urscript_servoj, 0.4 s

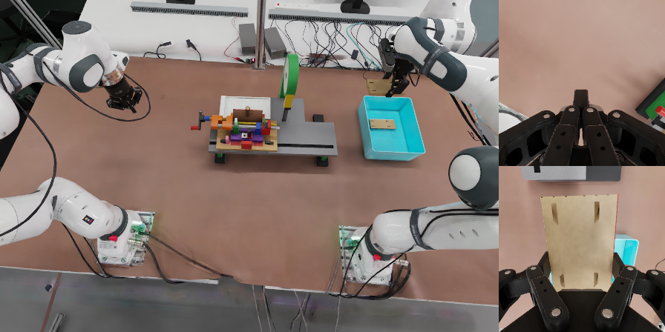R joints 4 -6 -1 -111 0 104 -89, 524 -502 375, -2 0 -100, 100 4 -2, 73. L joints -27 -28 17 -141 8 113 -51, 398 460 320, 1 0 -100, 58 -82 1, 1. Camera -163 -22 1113, 41 2 -91, 7 -100 1
servoj([0.0673, -0.1031, -0.0228, -1.9346, 0.0000, 1.8191, -1.5470]) # right
rq_move(43) # right
servoj([-0.4779, -0.4965, 0.2949, -2.4542, 0.1479, 1.9752, -0.8971]) # left
rq_move(253) # left

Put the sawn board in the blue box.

servoj([-0.0139, 0.0019, -0.1284, -1.8444, -0.0087, 1.8619, -1.7209]) # right
rq_move(160) # right
rq_move(254) # left
